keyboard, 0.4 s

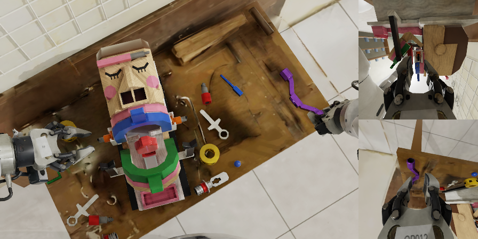R 322 1047 285, -18 95 26, -76 4 -65, 27. L -180 925 200, 88 42 24, -25 -1 97, 27. Camera 1114, 0 97 26, 100 0 0

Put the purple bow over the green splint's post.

R> d14 f6 w2 k1 e3 l2
